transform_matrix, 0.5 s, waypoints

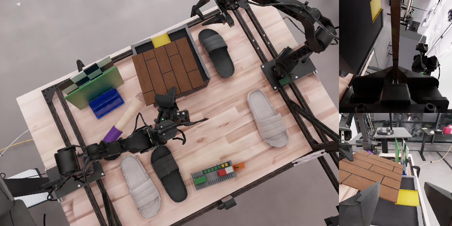R 264 -177 321, -4 96 -28, 100 4 0, 59. L 84 19 245, 73 -66 -15, 28 8 96, 5. Camera -164 170 1386, 16 -9 -98, -45 -89 1
right matrix: -0.013 0.999 -0.040 0.264 0.278 0.042 0.960 -0.177 0.961 0.001 -0.278 0.321; gripper: 0.059
left matrix: 0.624 0.276 0.731 0.084 0.743 0.082 -0.665 0.019 -0.243 0.958 -0.154 0.245; gripper: 0.005

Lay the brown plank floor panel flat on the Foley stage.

right matrix: -0.017 0.999 -0.043 0.264 0.273 0.046 0.961 -0.177 0.962 0.005 -0.274 0.321; gripper: 0.060
left matrix: 0.600 0.008 0.800 0.074 0.799 0.039 -0.600 -0.030 -0.036 0.999 0.017 0.158; gripper: 0.000
